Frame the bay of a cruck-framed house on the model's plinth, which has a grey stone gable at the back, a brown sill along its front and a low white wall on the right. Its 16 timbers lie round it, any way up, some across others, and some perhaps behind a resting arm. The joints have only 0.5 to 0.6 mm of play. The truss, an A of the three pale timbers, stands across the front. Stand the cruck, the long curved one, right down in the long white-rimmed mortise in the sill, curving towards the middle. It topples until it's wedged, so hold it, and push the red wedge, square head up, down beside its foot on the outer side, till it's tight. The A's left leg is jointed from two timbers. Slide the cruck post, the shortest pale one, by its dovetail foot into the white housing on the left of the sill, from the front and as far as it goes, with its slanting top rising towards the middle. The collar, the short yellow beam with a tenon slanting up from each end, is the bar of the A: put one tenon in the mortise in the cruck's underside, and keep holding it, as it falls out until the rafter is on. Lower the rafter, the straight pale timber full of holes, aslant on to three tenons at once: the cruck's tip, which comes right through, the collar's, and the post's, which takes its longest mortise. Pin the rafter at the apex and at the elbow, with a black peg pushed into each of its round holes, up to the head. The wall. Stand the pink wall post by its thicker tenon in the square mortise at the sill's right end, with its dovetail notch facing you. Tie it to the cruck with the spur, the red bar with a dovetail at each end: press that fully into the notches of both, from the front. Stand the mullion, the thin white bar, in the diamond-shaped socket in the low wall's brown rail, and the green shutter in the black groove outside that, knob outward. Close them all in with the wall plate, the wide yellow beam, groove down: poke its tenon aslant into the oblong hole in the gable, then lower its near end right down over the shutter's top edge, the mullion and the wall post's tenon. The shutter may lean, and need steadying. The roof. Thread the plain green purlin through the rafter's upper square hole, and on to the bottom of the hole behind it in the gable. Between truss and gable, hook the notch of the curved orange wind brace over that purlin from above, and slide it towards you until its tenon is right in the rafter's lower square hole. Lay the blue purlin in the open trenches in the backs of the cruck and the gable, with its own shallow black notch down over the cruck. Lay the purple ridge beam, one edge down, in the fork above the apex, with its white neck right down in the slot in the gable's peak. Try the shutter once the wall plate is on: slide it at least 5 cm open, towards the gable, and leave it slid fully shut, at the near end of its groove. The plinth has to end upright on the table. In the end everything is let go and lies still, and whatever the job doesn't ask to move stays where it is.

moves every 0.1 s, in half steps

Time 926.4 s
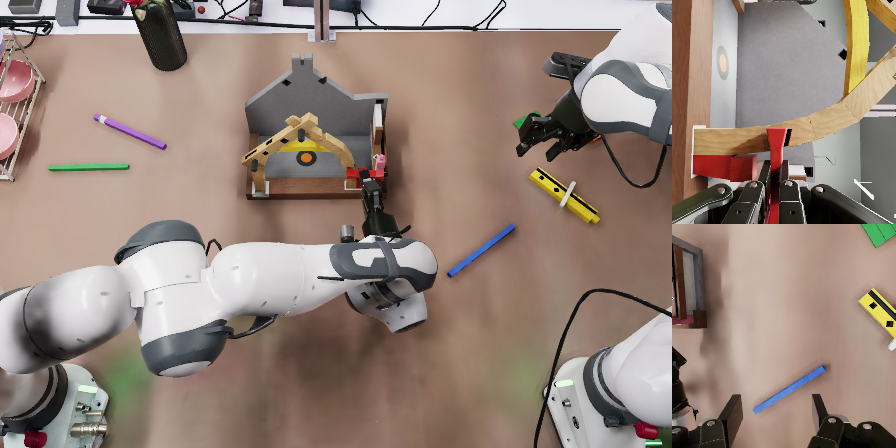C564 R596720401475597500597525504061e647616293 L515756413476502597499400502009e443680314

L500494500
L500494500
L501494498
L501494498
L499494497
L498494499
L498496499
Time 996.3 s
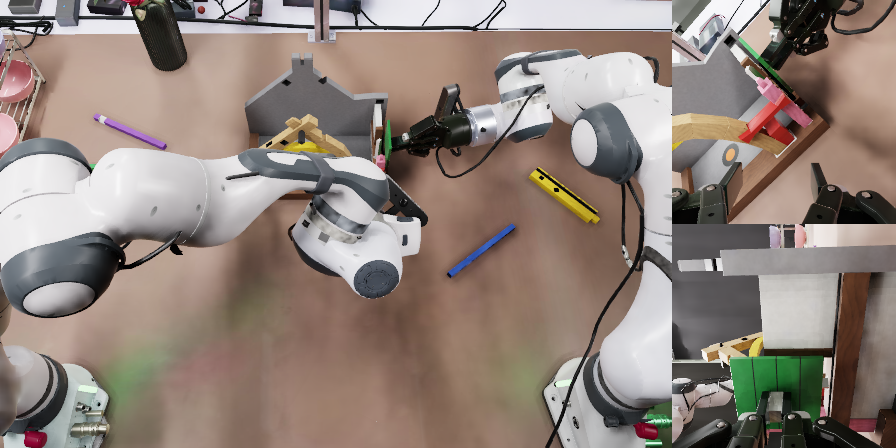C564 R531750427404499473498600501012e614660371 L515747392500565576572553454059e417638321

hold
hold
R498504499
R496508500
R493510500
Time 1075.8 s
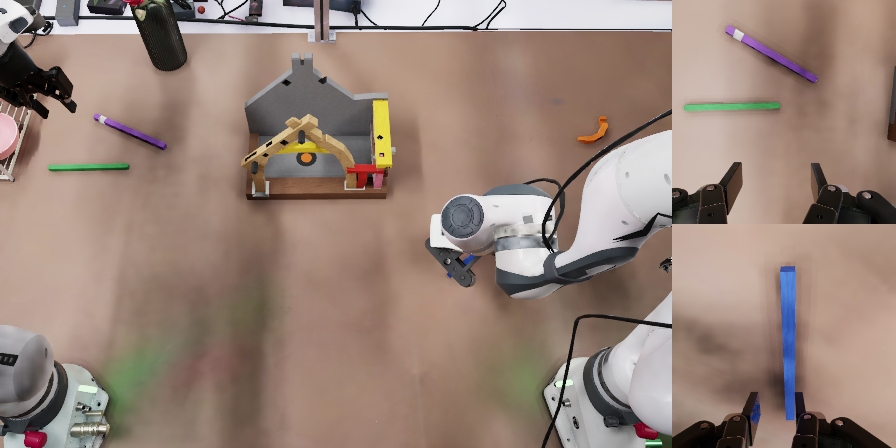C564 R584768375539588527439502579032e617616313 L362720424523597501597477504060e362615311

R513504536508500495500
R510504537508500495500
R510502537508500495500
R508502533507502497500
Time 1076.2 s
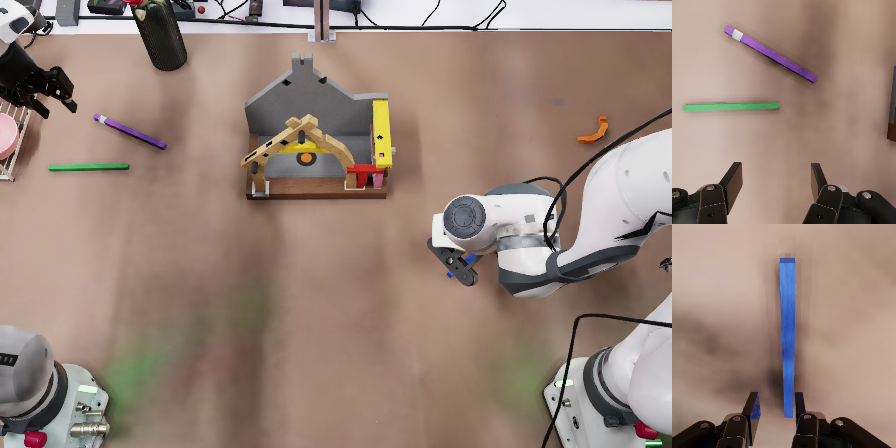C564 R586768376539587529438502579032e616616313 L362720424523597501597477504060e362615311

R502502527
R497502519 L497502501
R494502510 L497502501
R495500504
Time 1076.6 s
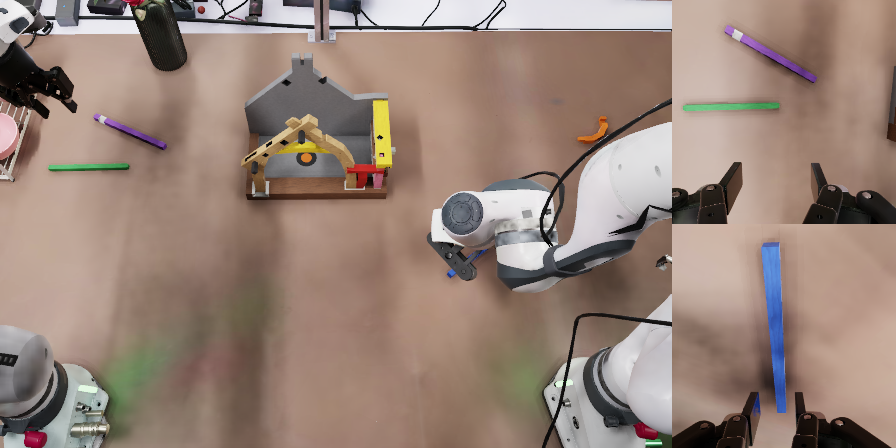C564 R586768380540587530439501579032e615617315 L362720424523597501597477504060e362615311

hold
R499498497
R500496496
R500496496
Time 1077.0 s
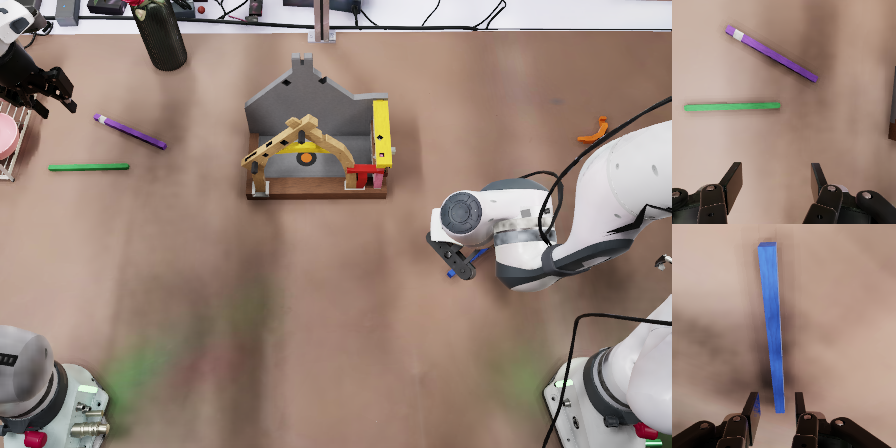C564 R586769380540587530439501579032e614617315 L362720424523597501597477504060e362615311

R500496496
R500496496
R500496496
R500496496
R500496496
R504512498500498500513
R507528500500500500513
R512542500500500500513
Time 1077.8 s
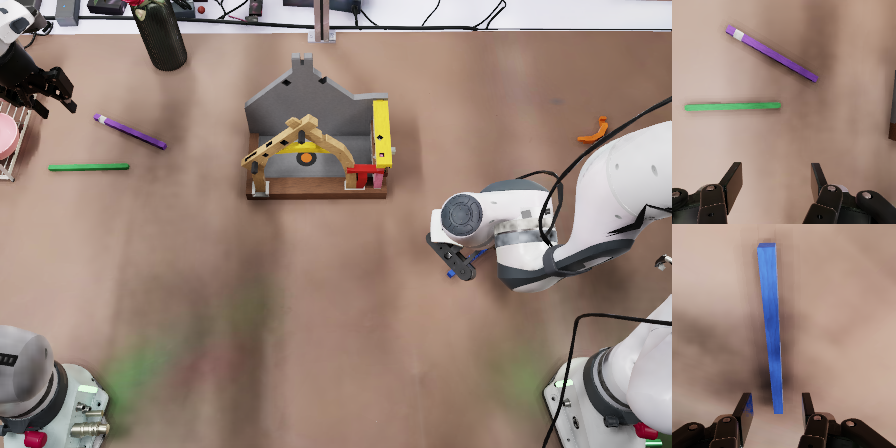C564 R586769380539586531438500579045e614617316 L362720424523597501597477504060e362615311

R513550501
R515550502
R515546507
R512538510
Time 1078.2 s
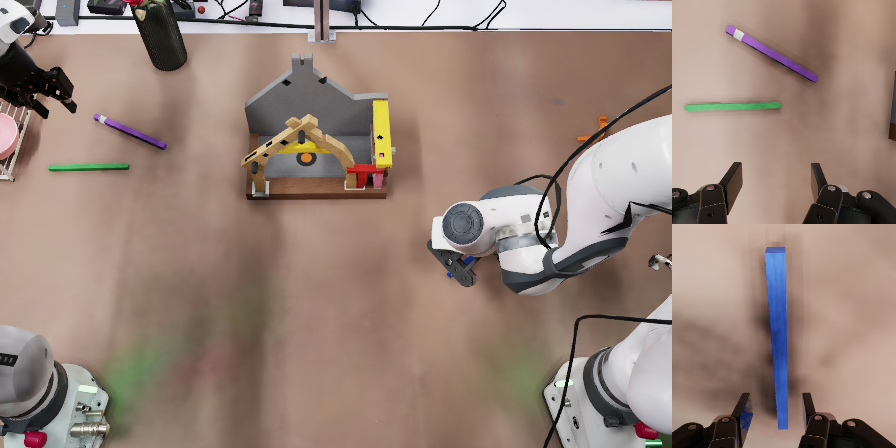C564 R587774379539587531438500578045e611618319 L362720424523597501597477504060e362615311

R509528513
R507526516
R505526518
R505526518
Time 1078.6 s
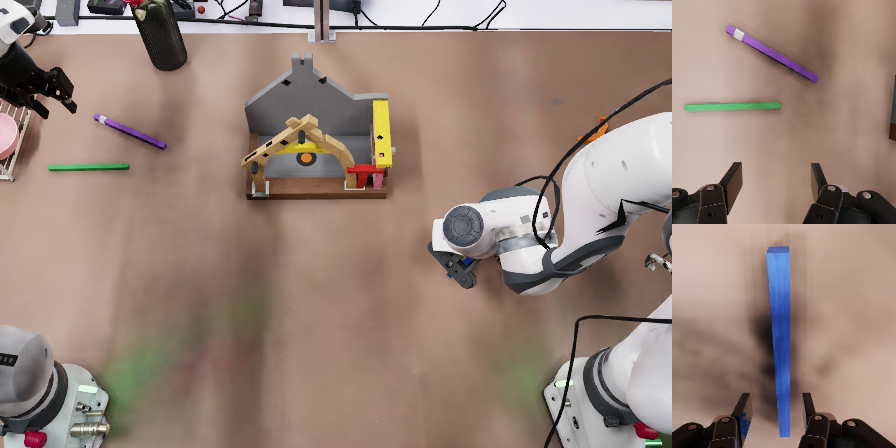C564 R588777379539587531438500578045e609619320 L362720424523597501597477504060e362615311

R507524516
R507524516
R507522516
R505520515
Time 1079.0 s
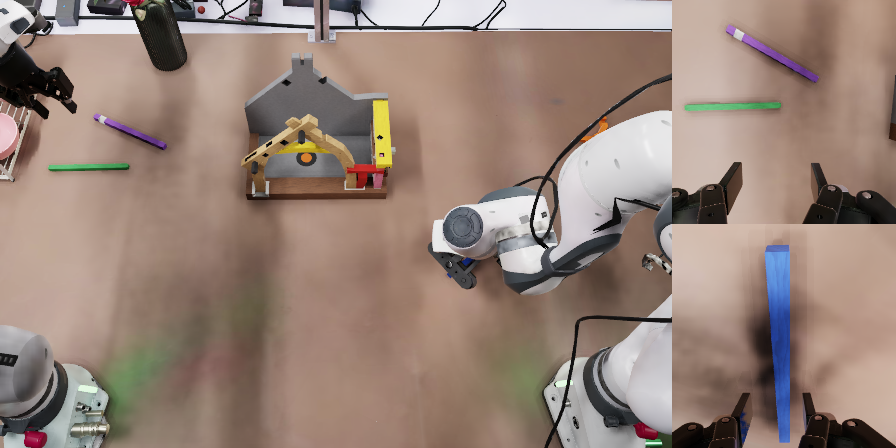C564 R588778379539587531438500578045e607620321 L362720424523597501597477504060e362615311

R505516515
R505514515
R503512514
R503512514
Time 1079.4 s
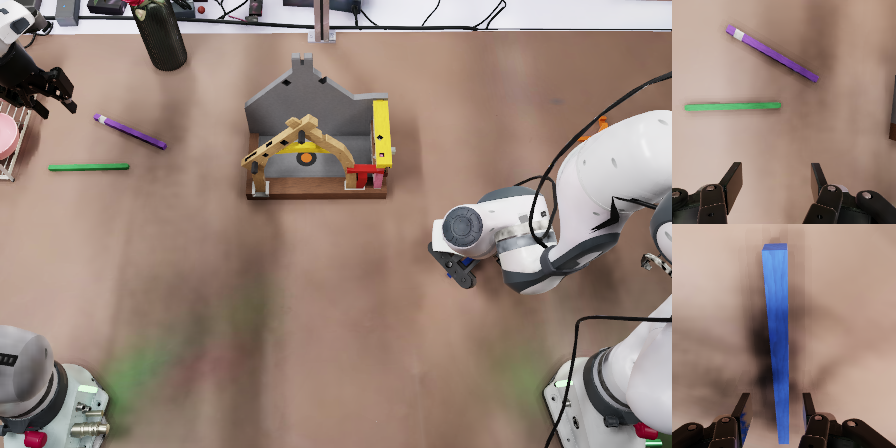C564 R588779380540587531438500579045e607620322 L362720424523597501597477504060e362615311

R504512512
R504510509
R502506504
hold
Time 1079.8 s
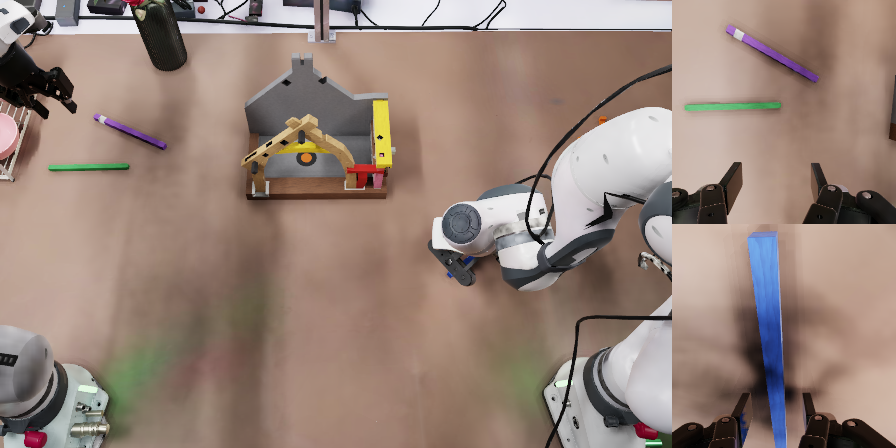C564 R589780381540587530439501579045e605621324 L362720424523597501597477504060e362615311

hold
R499496497
R499496497
R499496497
R499496497
R499496497
R499496497
R499496497
R499496497
R499496497500500500460
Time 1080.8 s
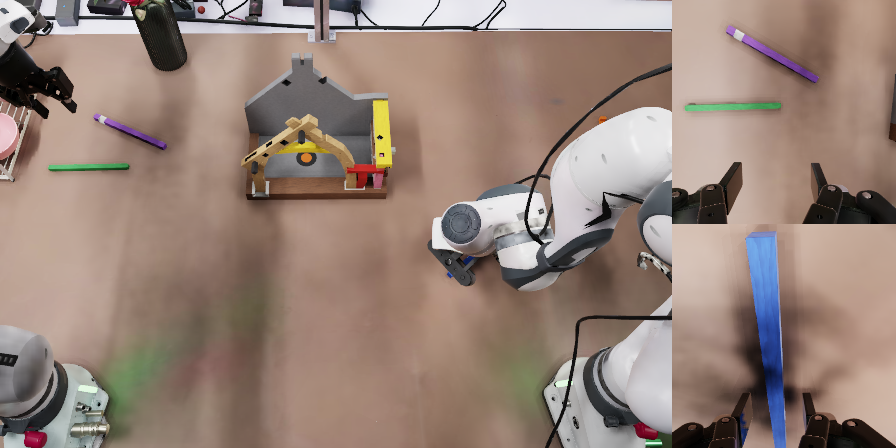C564 R589781381540587530439501579045e605622324 L362720424523597501597477504060e362615311

R499496497500500500460
R499496497500500500460
R499496497500500500472
R499496497500500500488
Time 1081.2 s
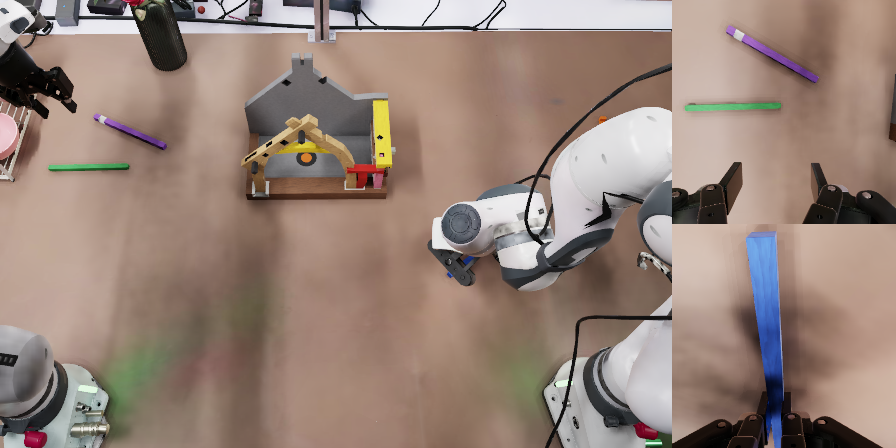C564 R589781381540587530439501579012e605622324 L362720424523597501597477504060e362615311

R499496497500500500489
R499496497500500500489
R499496497
R499496497
R499496497
R502498497
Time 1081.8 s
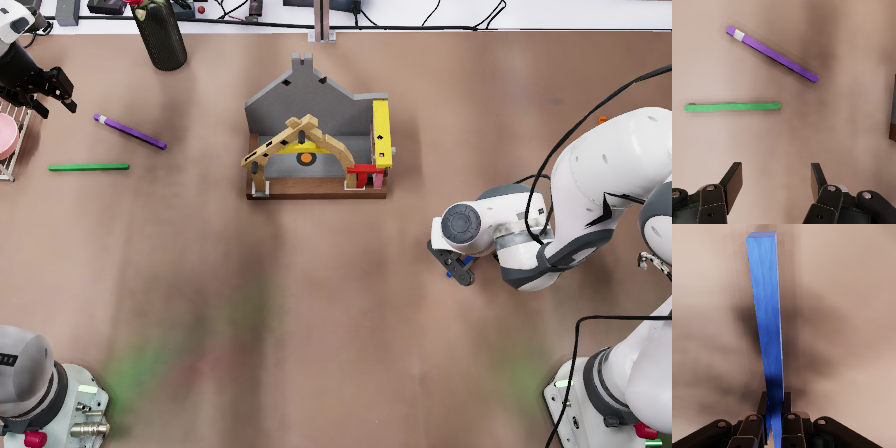C564 R588780382540587530439501579012e605621324 L362720424523597501597477504060e362615311

R502498497
R505500496
R504500498
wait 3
R502484501 L504476500502510497500
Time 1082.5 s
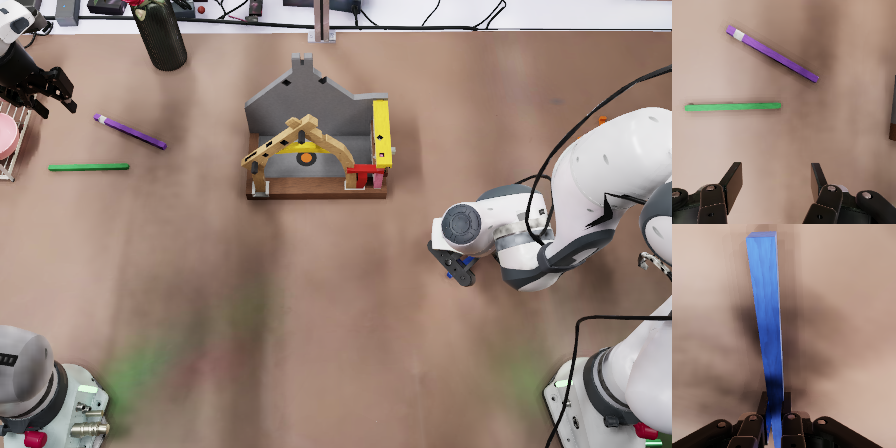C564 R588780381540587530439501579012e606621323 L362720424522597501597477504060e362615311

R502468501 L509454501504520493500
R501454498 L527432503506532490500
R500446496 L545418500509538486500
R499458494 L543432496507532485500
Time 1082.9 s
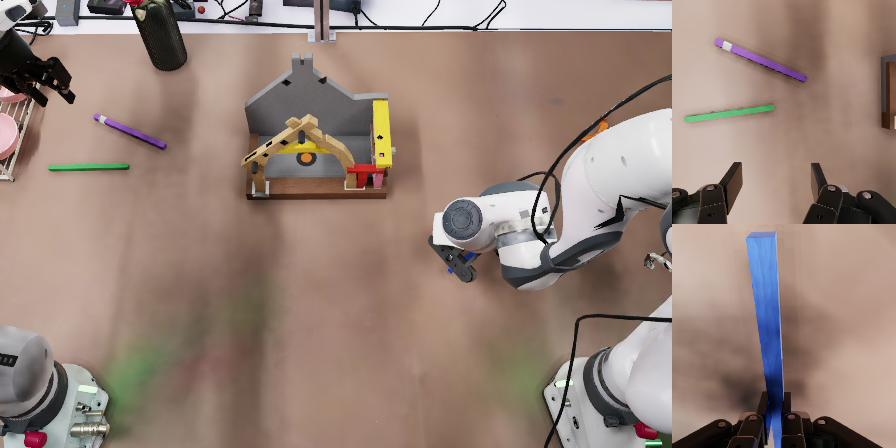C564 R588775382540586531440500580012e609619320 L364712426524597500597477491060e363615311

R500460493492506502490 L561440496507530485500
R499462490489514503490 L579446495506530483500
R497462493486518503490 L592446496507532481500
R492454495487522506490 L603448498507532481500
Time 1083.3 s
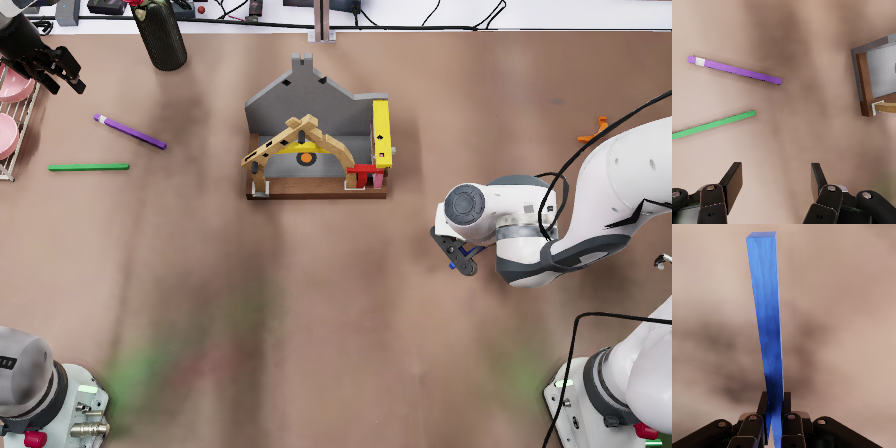C564 R589769380541588524447502585012e615617316 L373706427527596499594473477060e363615311

R487446499487524506490 L606452500507530481500
R482440503486526508490 L608456502507528481500
R481454507490518505490 L578468500505520484500
R476454508490518505490 L577472501504520486500
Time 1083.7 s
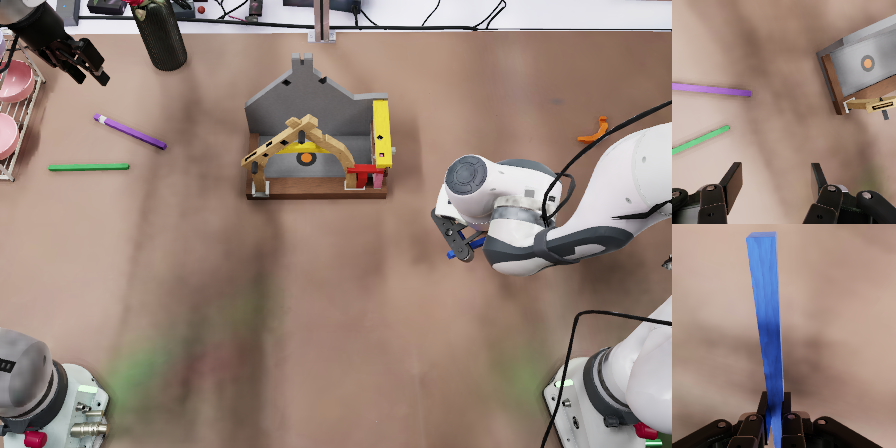C564 R588762378541590513459505591012e620615312 L386701428531595499589471466060e365615311

R472454506487522506490 L582474504504522486500
R468446506484526507490 L597472507503524483500
R470458510488518504490 L578478507502520485500
R465454514490518505490 L580480508502520485500
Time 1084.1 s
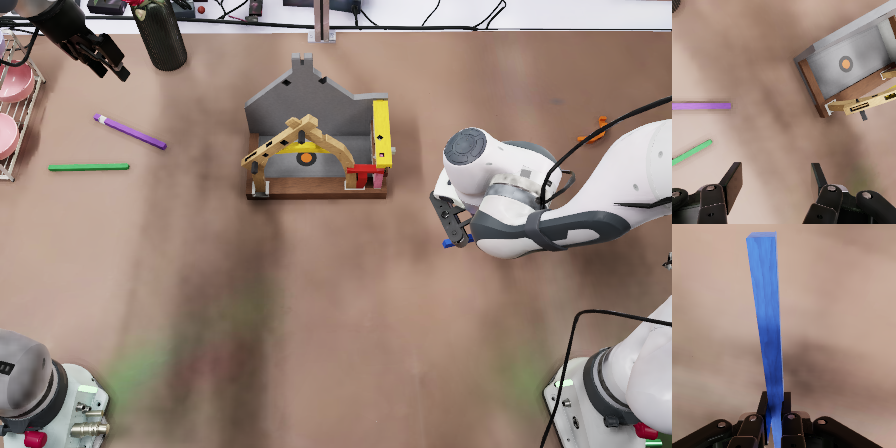C564 R586755377540591503470510595012e622615310 L397698429533594498585469457060e366615312

R462452512489522507490 L584480510502520485500
R455446512486526508490 L597478511502522485500
R446440518486528508490 L607478510502524485500
R441440522486528508490 L612478514502526485500
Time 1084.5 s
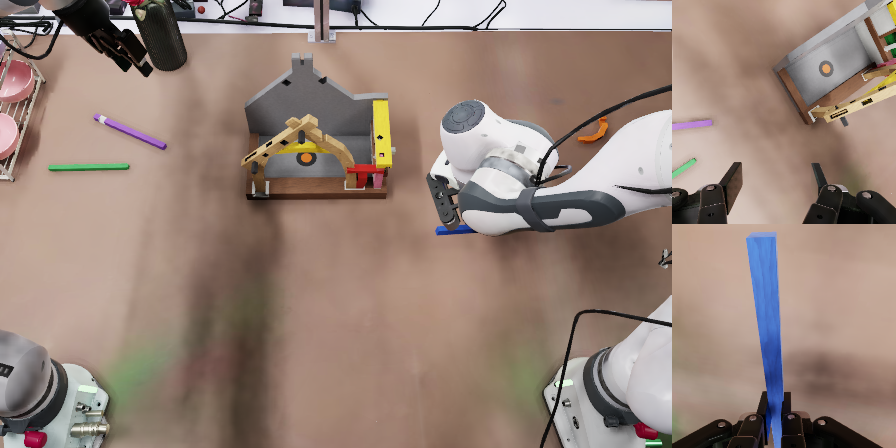C564 R581748376537592492484515598012e623615310 L409696430535594496580468449060e368616315

R439442526485530509490 L610480513503526483500
R452462527489520507490 L579484510502520485500
R451466533490522505490 L577486508502520485500
R446470537488526504490 L582484509502522485500
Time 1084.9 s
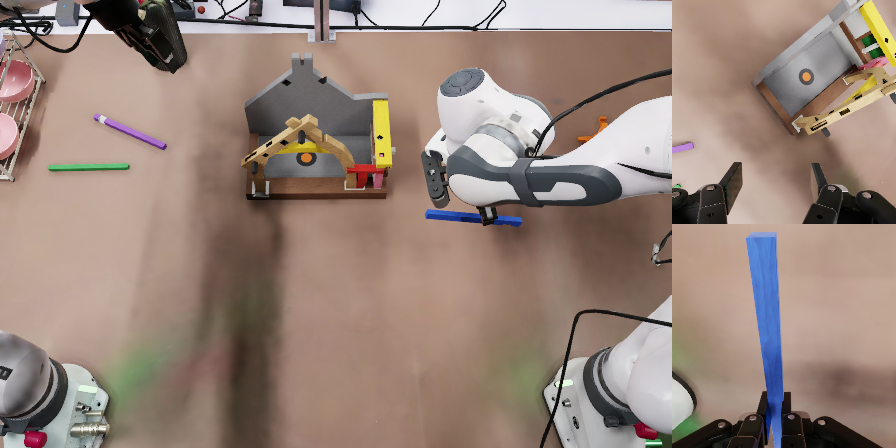C564 R575739376532593482495520598012e622615310 L421695432537593495574467441060e371618319

R438466542485530505490 L596482509503526483500
R428468554485534505490 L608484509503528483500
R425472564485536502490 L612488509503530483500
R422478567485538502490 L612492509502532482500
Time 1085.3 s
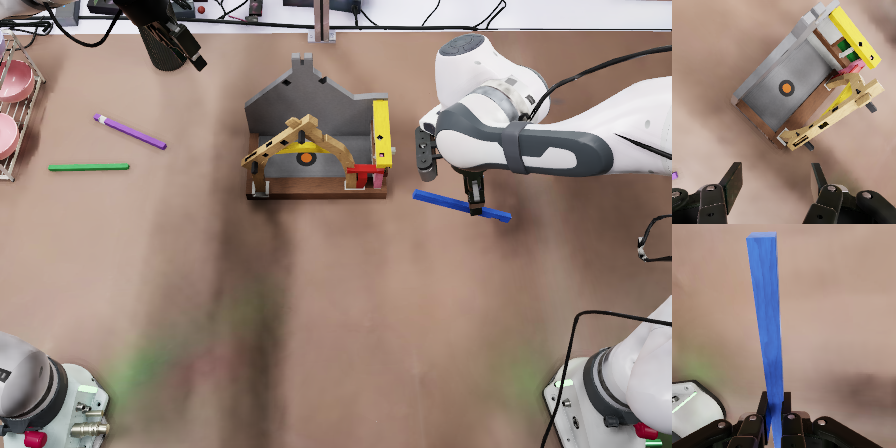C564 R567730377524593471508528596012e620615313 L435694433540591493565466432060e374620324

R417480575485540502490 L609502507503534481500
R414484581485542502490 L607510506503538481500
R418488581486538500490 L597512504504536482500
R418490585486538500490 L584522498504536482500
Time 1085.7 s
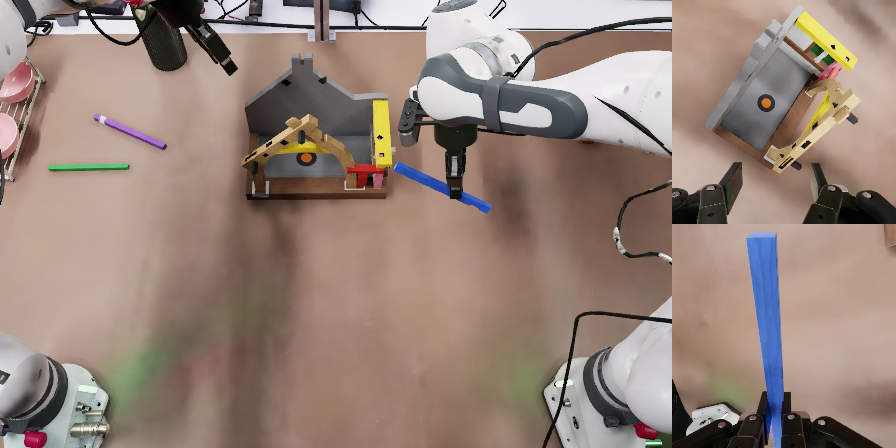C564 R556724382515591460523536591012e613618319 L450697434542590488552466422060e378623330

R415492591484540499490 L574532495504536479500
R418496590486538500490 L564534493504534479500
R416500596486538500490 L545522495503524483500
R415504598485538502490 L531506500502514485500
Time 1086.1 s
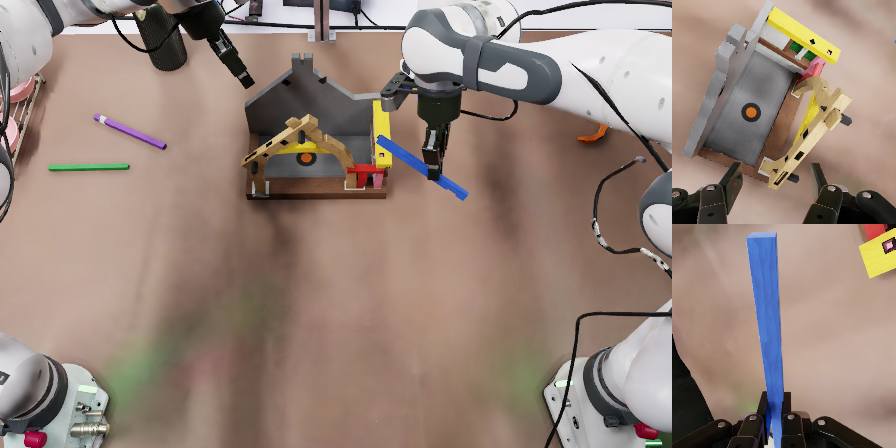C564 R545718388505588452537543582012e606622327 L457704432543588482538464415060e381626335

R418508597485538502490 L521490504503506488500
R417512602485538502490 L516482505503504488500
R418514604485540502490 L514482504503502488500
R423518600486536500490 L514484504502502489500
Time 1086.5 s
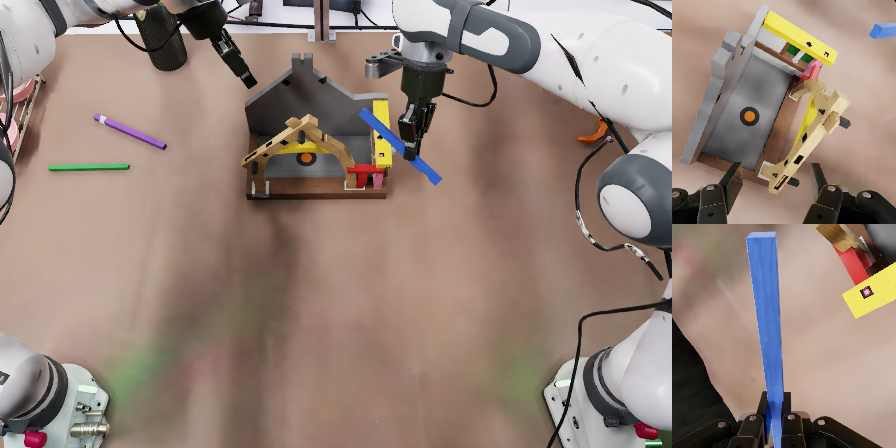C564 R534714397492583445549551571012e600629336 L458703433545588482536464414060e381626335

R423522603484538499490 L511488502501502491500
R422526605483540501490e461602608 L504492500500500493500
R428530599486536500490e471598600 L500496500
R427534601483538504490
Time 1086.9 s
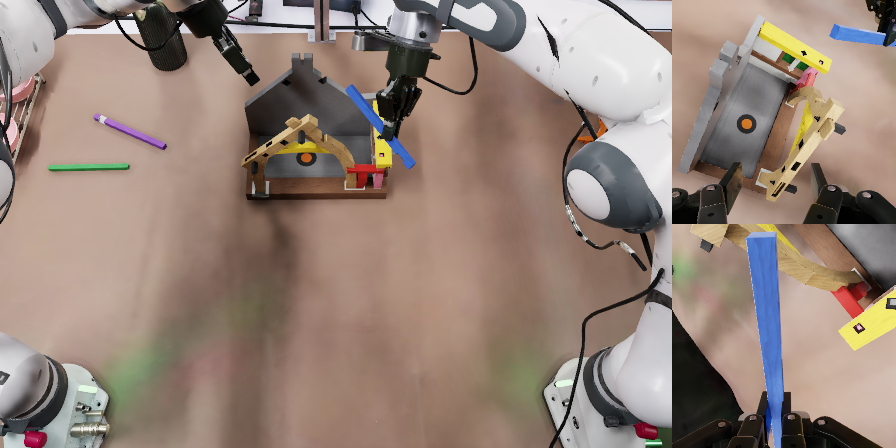C564 R524712405481579442559556558012e596637345 L459702433548586482534463413060e381626336

R426534602481542504490
R438536591483536504490
R438542591483540504490 L500502496
R433546592481544504490 L499502497
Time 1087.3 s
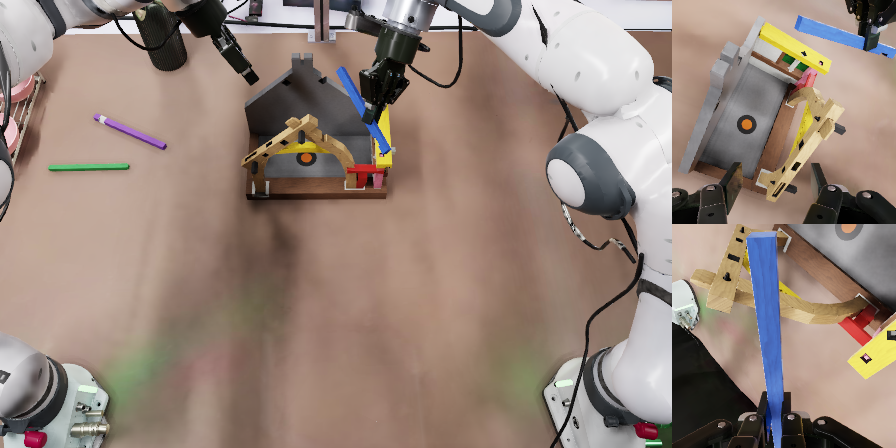C564 R515711414468574440566563542012e595645353 L459702433548586482534463413060e381626336

R427552589479550508490 L499502497
R429560590479550508490 L497502498
R449562577485540505490 L497502498
R457564568485538505490
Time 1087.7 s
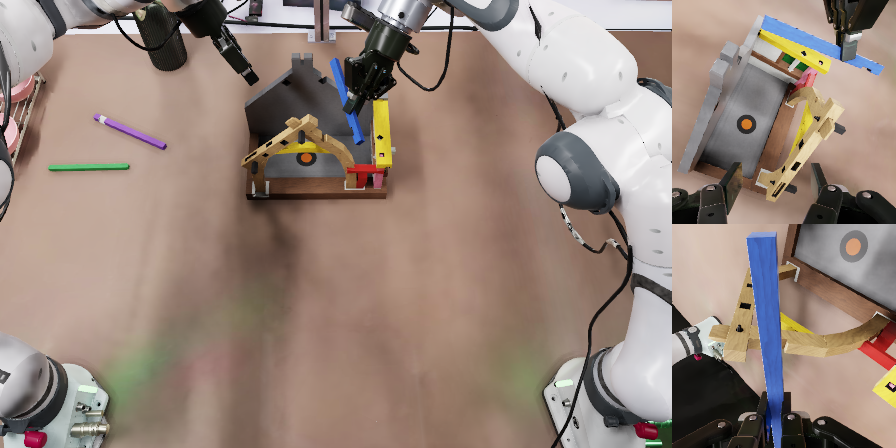C564 R506713420454567441570568522012e594650357 L459702433548586482534463414060e381626336

R461562558486538503490
R465558551488534504490
R472562544489530503490
R478562538491526504490
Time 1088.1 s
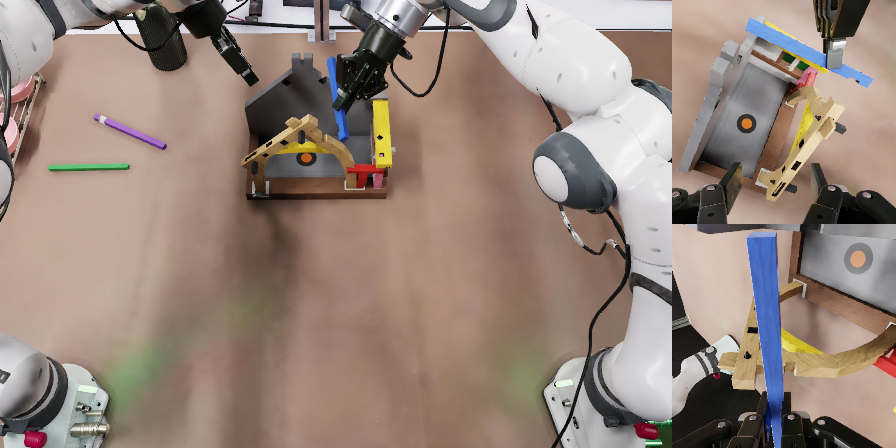C564 R501715423446563444570570511012e594651358 L459702433548586482534463414060e381626336

R482562536492524502490
R489558533492520502490
R490558531493516500490
R490556531496514500490
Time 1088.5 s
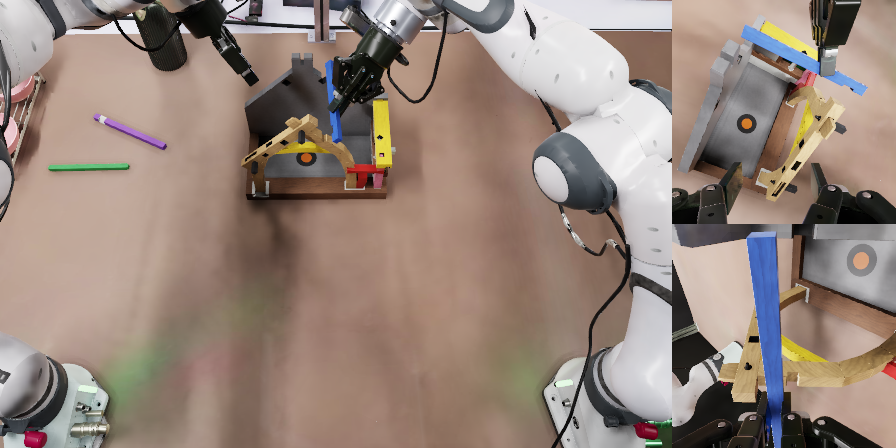C564 R499717423443561445570571506012e594651358 L459702433548586482534463414060e381626336

R487558532498512499490
R489558533498512499490
R491558532497512498490
R493556533497510498490
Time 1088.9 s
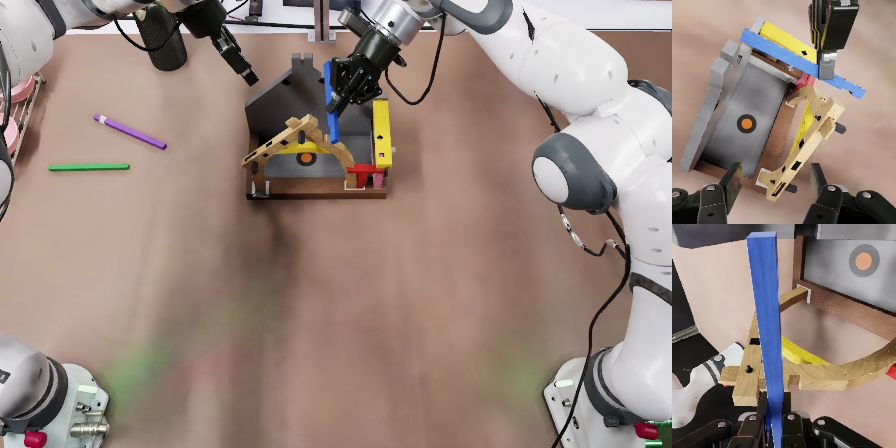C564 R498717423442561446570571506012e593652358 L459702433548586482534463414060e381626336

R495556535497510498490
R495554535498510499490
R495552535498510499490
R497548531498508499490
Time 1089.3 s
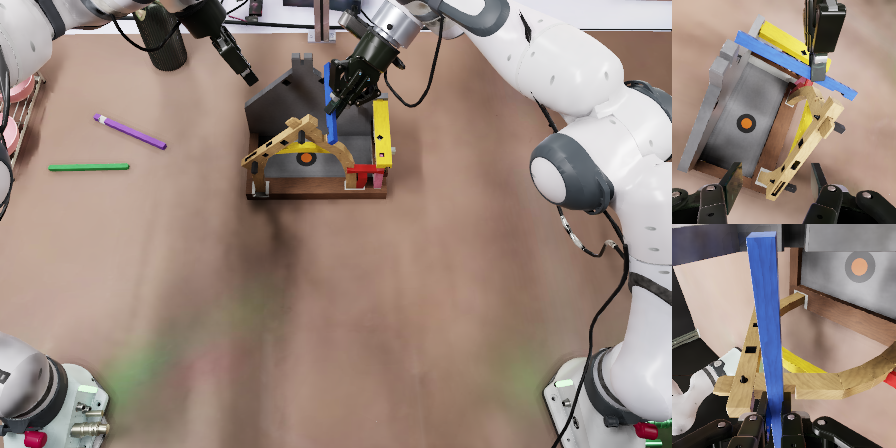C564 R497721425441561447570571504012e593653358 L459702433548586482534463414060e381626335

R500536523497506501490
R501520517
R501504510
R500494504
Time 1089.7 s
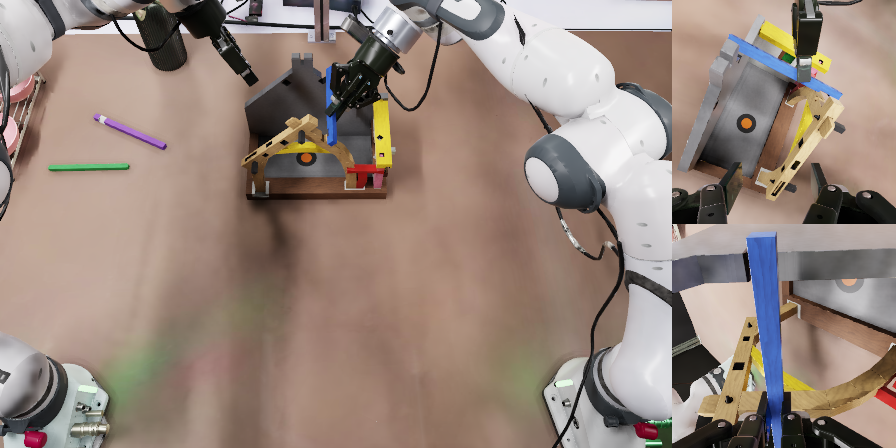C564 R497725428440561448570571501012e593656360 L459702433548586482534463414060e381626335

R499490497
R499492494
R501496491
R503500492
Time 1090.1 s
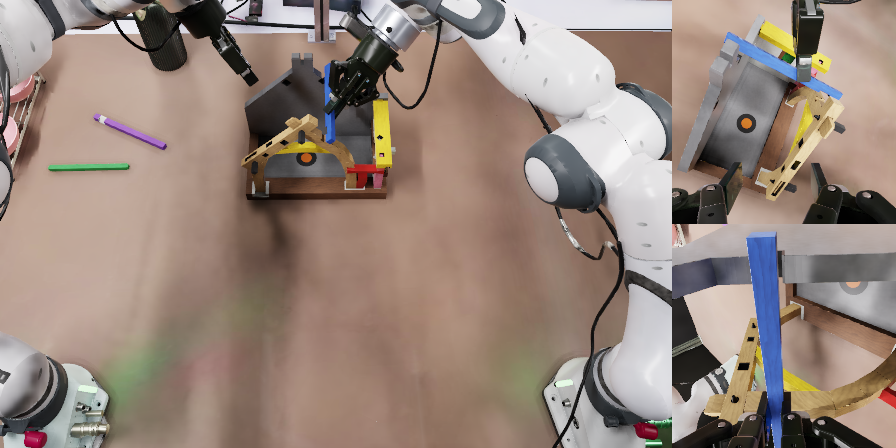C564 R496724428440560448570571502012e593656360 L459702433548586482534463414060e381626335

R504500493
R506500494
R506500494
R506500494
R506500494
R505500496
R505500496
R505500496
R504500498
R504498498
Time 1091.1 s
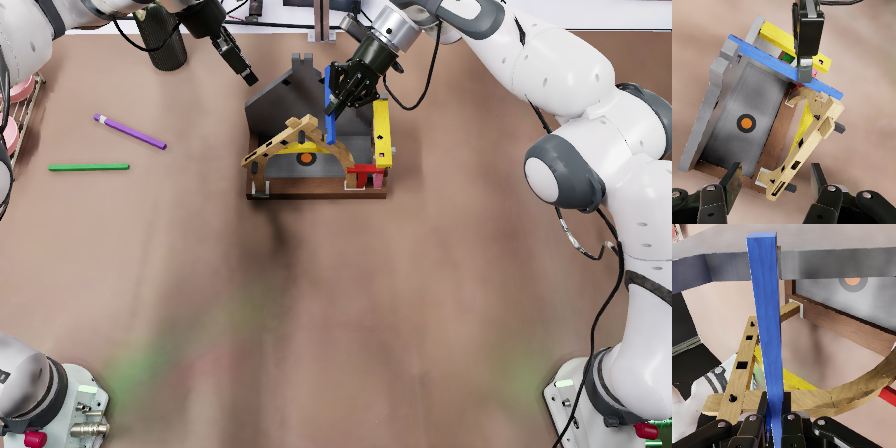C564 R497724427440560447570571502012e593656360 L459702433548586482534463414060e381626335

R503498499
R503496499
hold
hold
hold
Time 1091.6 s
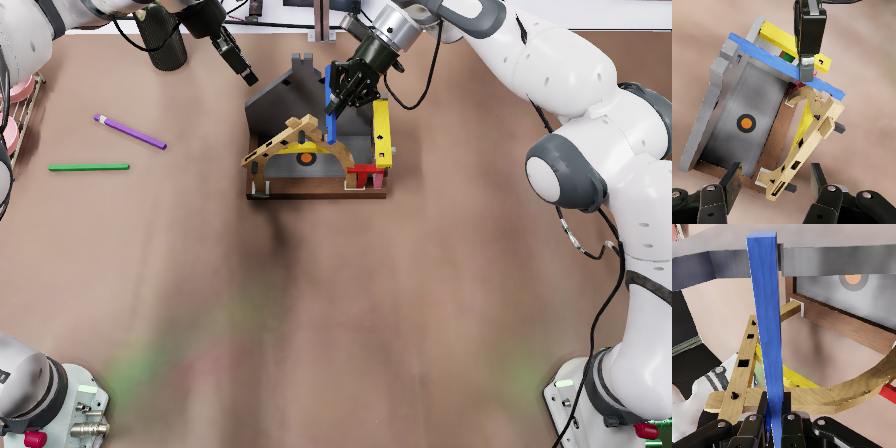C564 R497724427440560447570571501012e593656360 L459702433548586482534463414060e381626335

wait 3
R497506501
R494510499502500497490
R492512497
R488514497
R488514497
R488512500
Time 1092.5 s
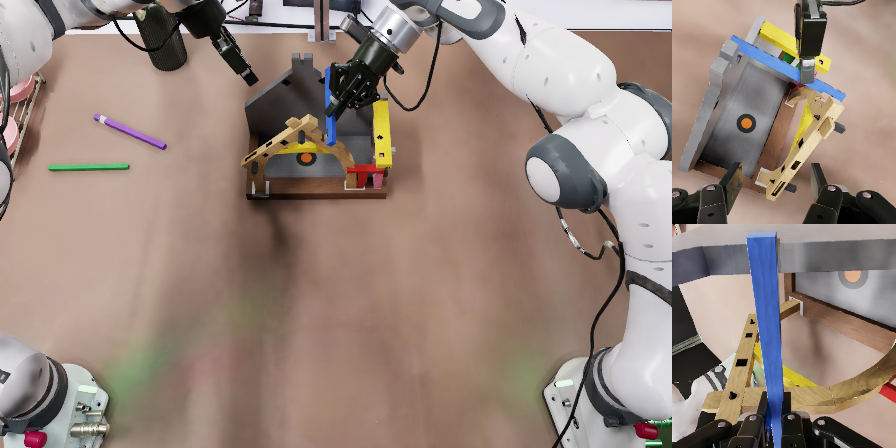C564 R497724426440560447570571501012e593656360 L459702433548586482534463414060e381626335

R490512501
R491510504
R491510504
R491510504
R491510504
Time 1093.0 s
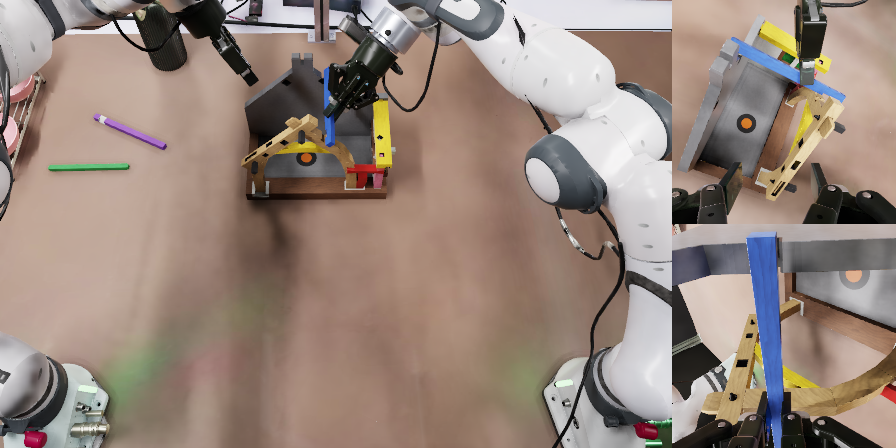C564 R496725426440560447570571502012e592656360 L459702433548586482534463414060e381626335

R493510503
R498508503
R501506503
R502504504
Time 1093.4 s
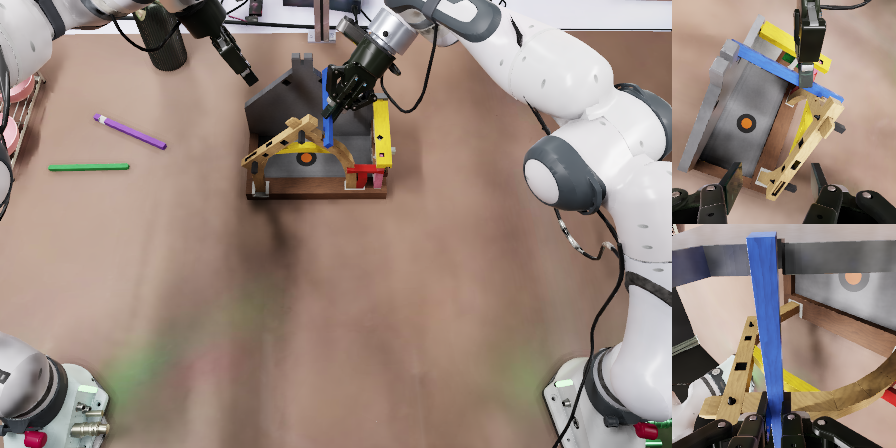C564 R495725426441561448571570502012e592656359 L459702433548586482534463414060e381626335

R501504503
R501504503
R501502503
hold
hold
hold
hold
R499500502502500501490
R498500503
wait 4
R497500501
R494502501503500499490
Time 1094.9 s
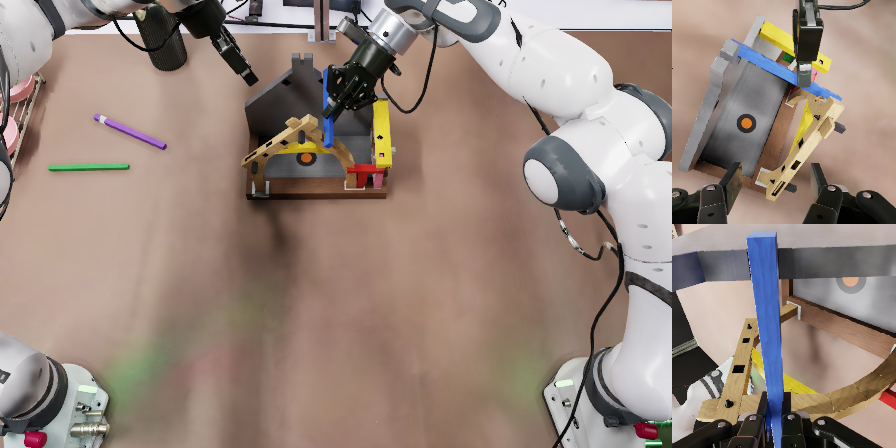C564 R496726427441562449571570502012e592656360 L459702433548586482534463414060e381626335

R493504500
R493506500
R491508499
R491512499502502501490
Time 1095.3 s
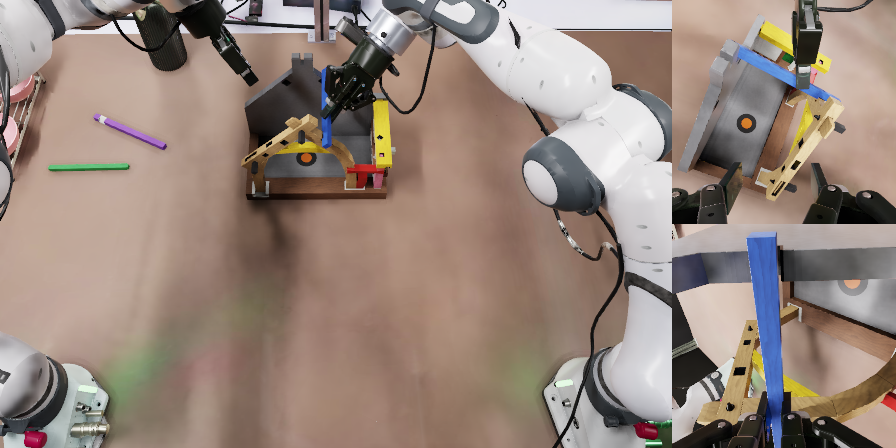C564 R495726427440562449571570502012e591656359 L459702433548586482534463414060e381626335

R488514500
R485516498
R489512495
R492510497
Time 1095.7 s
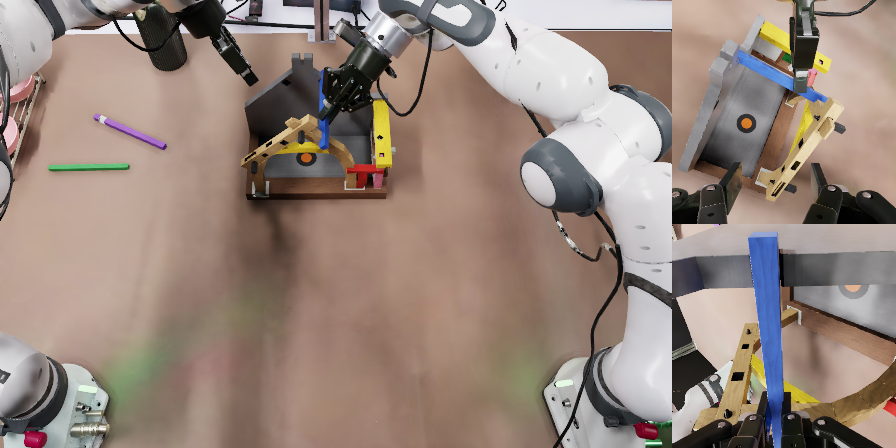C564 R493728427440563450572570503012e591656359 L459702433548586482534463414060e381626335

R494508499
R496506500
R498504499
R498504499
R498504499
R498504499
R498504499
R498504499
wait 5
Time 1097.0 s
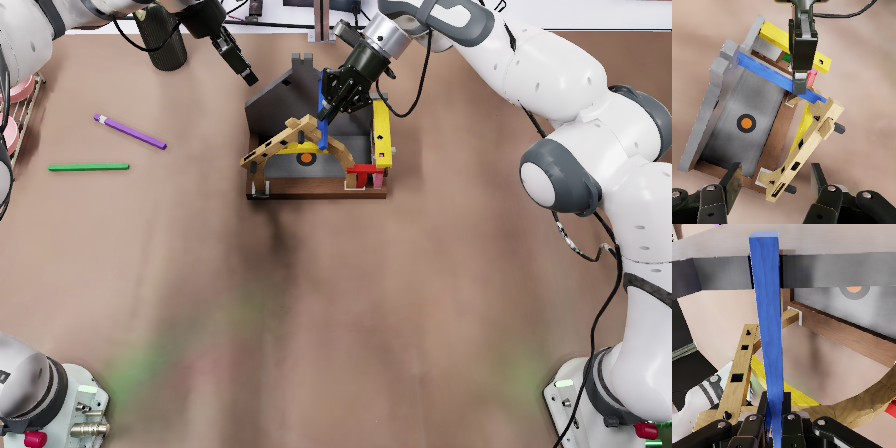C564 R493728427440562450571570502012e591656359 L459702433548586482534463414060e381626335

hold
hold
hold
R498502499500500500514
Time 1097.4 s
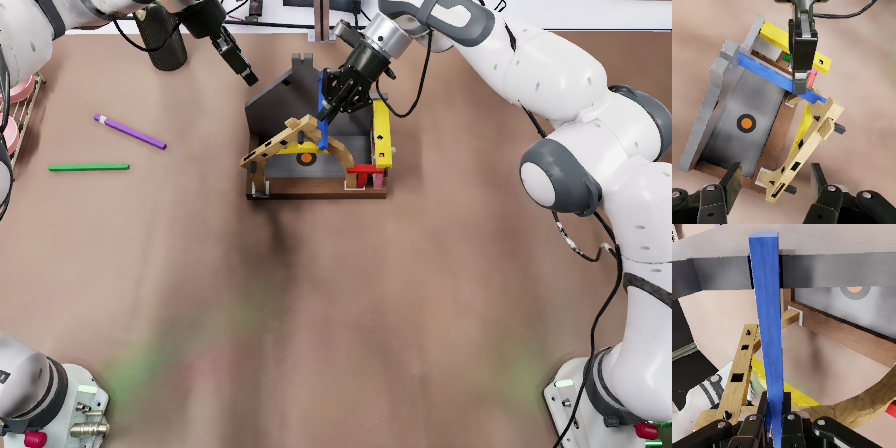C564 R493728427440562450571570502012e591657359 L459702433548586482534463414060e381626335

R498502499500500500512
R498502499500500500512
hold
R499490497
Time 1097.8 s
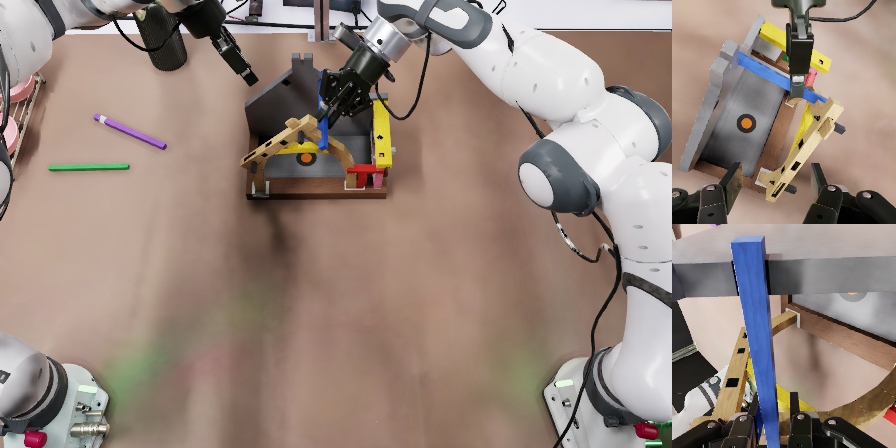C564 R493730427440562450571570502024e590657360 L459702433548586482534463414060e381626335

R501486498
R501486498
R501486498
R501486498
R501488498
R501490498
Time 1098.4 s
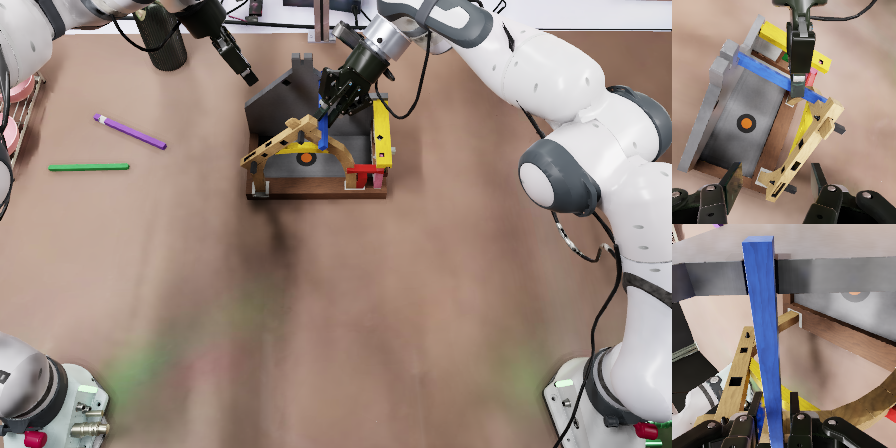C564 R492729427439562450571571502024e591657359 L459702433548586482534463414060e381626335

R508488503
R513486506
R523480512
R532474520
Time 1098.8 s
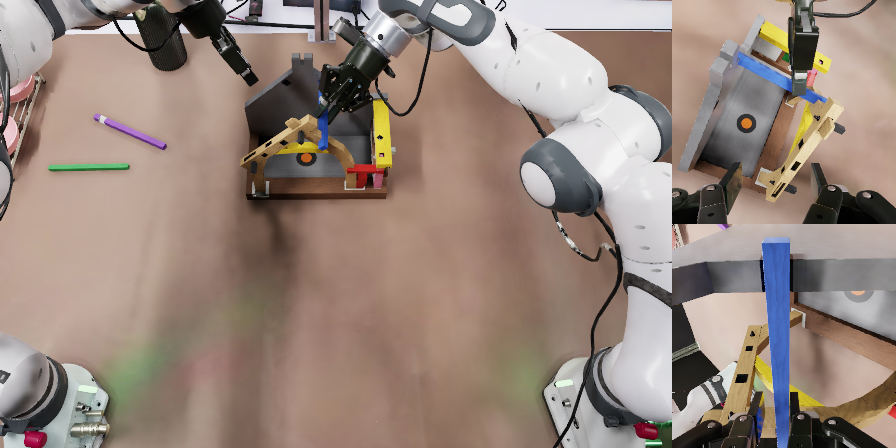C564 R493727428439562451570571503024e591656359 L459702433548586482534463414060e381626335

R544468528
R550464534
R541474526
R527486517497500493500
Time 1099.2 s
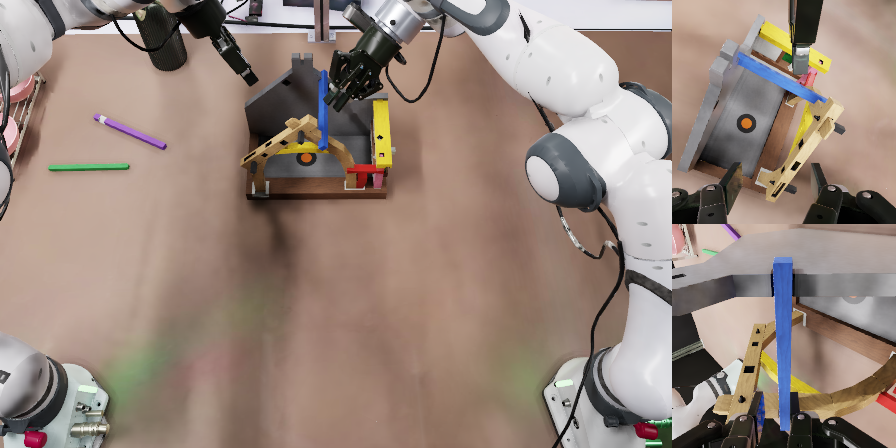C564 R498721432438561451569572503024e593656361 L459702433548586482534463414060e381626335

R515500507497500493500
R509506501497500493500
R509510501497502493500
R509512501497502493500
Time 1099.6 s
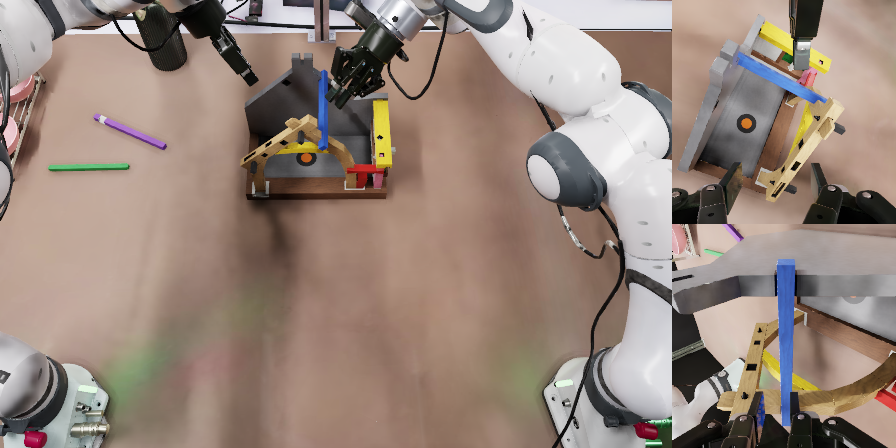C564 R498720432438561451569572503024e594656361 L459702433548586482534463414060e381626335

R509510501497500493500
R509510501499500494500
R508510503
R504508505
